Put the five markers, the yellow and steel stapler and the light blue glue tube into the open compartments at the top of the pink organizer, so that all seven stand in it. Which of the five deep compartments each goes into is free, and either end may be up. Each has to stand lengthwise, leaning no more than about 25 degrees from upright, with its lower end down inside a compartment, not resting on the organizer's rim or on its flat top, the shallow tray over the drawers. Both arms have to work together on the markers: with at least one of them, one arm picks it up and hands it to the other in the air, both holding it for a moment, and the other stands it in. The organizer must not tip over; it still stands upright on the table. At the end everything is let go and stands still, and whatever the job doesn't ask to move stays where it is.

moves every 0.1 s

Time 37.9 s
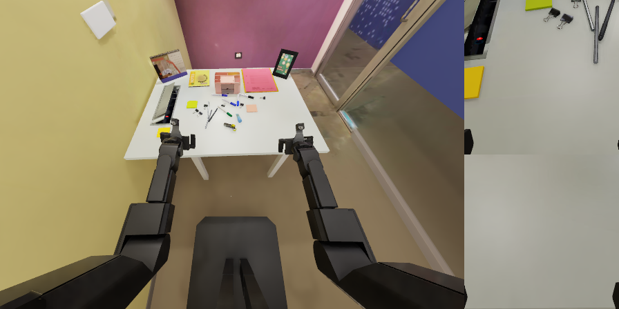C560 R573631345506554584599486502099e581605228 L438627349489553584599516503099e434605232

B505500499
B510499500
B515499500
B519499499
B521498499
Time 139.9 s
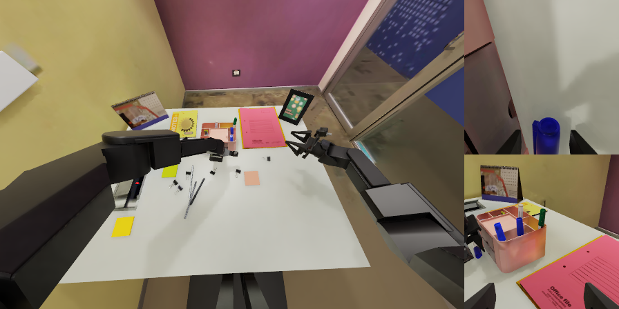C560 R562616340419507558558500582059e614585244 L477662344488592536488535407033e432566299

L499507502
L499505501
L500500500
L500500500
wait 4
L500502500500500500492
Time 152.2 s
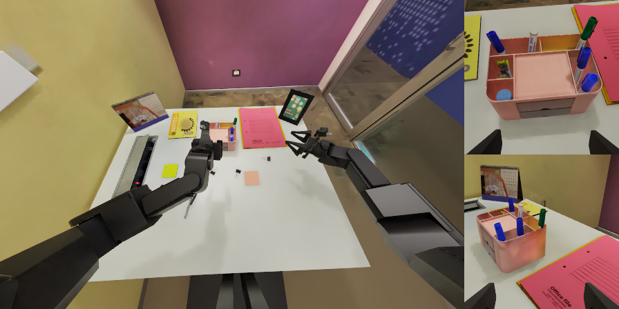C560 R562616340419507558558500582059e614585244 L478611331507556583600500491060e412591258

hold
hold
hold
hold
hold
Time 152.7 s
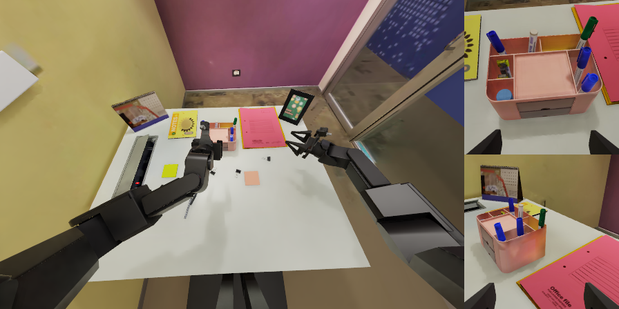C560 R562616340419507558558500582059e614585244 L478611331507556583600500491060e412591258

done
